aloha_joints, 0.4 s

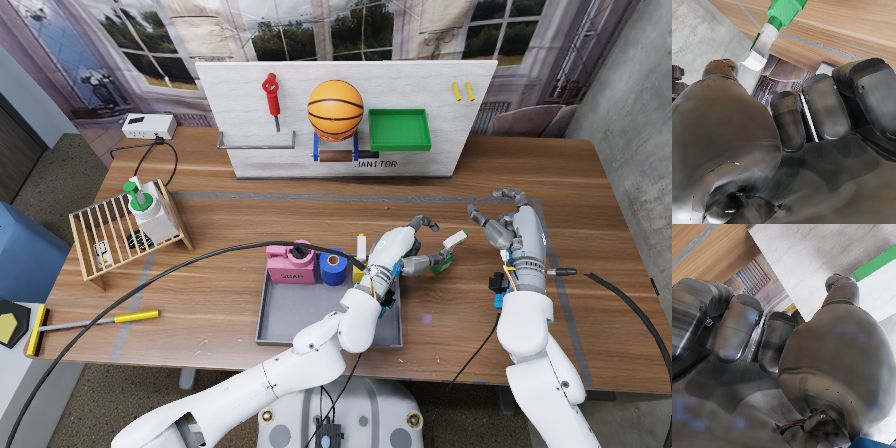R joints -70 -32 -3 -132 -3 -43 -20, 582 -286 232, 74 44 -50, -51 86 0, 54, tips -62 -129 237, -60 -194 238, -27 -138 139, -6 -140 136, 14 -147 129. L joints 34 18 61 -101 5 25 23, 535 -206 156, 23 -84 -50, 96 27 0, 45, tips -63 129 238, -64 186 239, -27 136 142, -7 138 139, 12 145 130. Camera 152 3 853, 52 1 -85, 2 -100 -1
[0.596, 0.315, 1.071, -1.758, 0.086, 0.441, 0.395, 0.48, -0.063, 0.129, 0.238, -0.064, 0.186, 0.239, -0.027, 0.136, 0.142, -0.007, 0.138, 0.139, 0.012, 0.145, 0.130, -1.222, -0.554, -0.053, -2.311, -0.048, -0.749, -0.349, 0.56, -0.062, -0.129, 0.237, -0.060, -0.194, 0.238, -0.027, -0.138, 0.139, -0.006, -0.140, 0.136, 0.014, -0.147, 0.129]

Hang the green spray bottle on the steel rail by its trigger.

[0.547, 0.194, 1.106, -1.553, 0.097, 0.359, 0.407, 0.47, -0.063, 0.129, 0.238, -0.064, 0.186, 0.239, -0.027, 0.136, 0.142, -0.007, 0.138, 0.139, 0.012, 0.145, 0.130, -1.223, -0.554, -0.053, -2.311, -0.048, -0.749, -0.349, 0.55, -0.062, -0.128, 0.237, -0.060, -0.195, 0.238, -0.027, -0.138, 0.139, -0.006, -0.140, 0.136, 0.014, -0.147, 0.129]
